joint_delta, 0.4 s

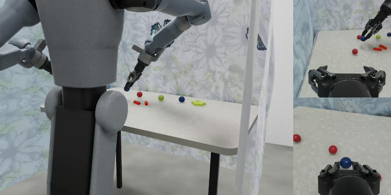R joints 25 75 -80 68 59 -23 -38, 529 129 69, -2 54 -84, 100 3 0, 34. L joints 108 -80 -73 -136 -14 35 45, 304 319 134, 78 -24 -57, -28 -96 2, 103. Camera -705 -553 350, 89 40 -23, 41 -91 0

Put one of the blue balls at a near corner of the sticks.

R517434492514458547436490
